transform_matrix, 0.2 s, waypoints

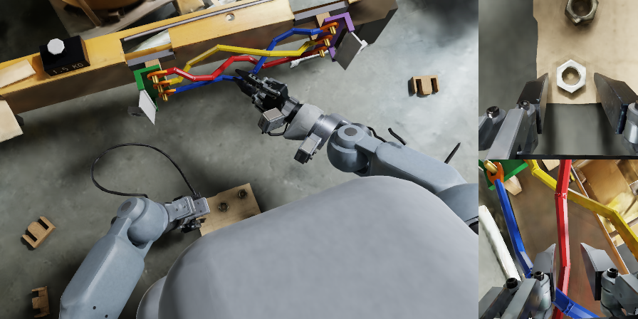R 432 -99 286, 83 55 -5, 28 -34 89, 25. L 198 98 15, -1 -37 -93, -100 2 1, 41. Camera 101 23 1206, 16 -6 -98, -35 -94 0
right matrix: -0.473 0.283 0.834 0.432 0.762 -0.345 0.549 -0.099 0.443 0.895 -0.053 0.286; gripper: 0.025
left matrix: -0.016 -1.000 -0.013 0.198 -0.929 0.020 -0.369 0.098 0.369 0.006 -0.929 0.015; gripper: 0.041

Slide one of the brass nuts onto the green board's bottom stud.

right matrix: -0.473 0.284 0.834 0.432 0.762 -0.343 0.549 -0.099 0.442 0.895 -0.055 0.286
left matrix: -0.018 -1.000 -0.010 0.199 -0.928 0.020 -0.371 0.097 0.371 0.002 -0.929 0.014; gripper: 0.042
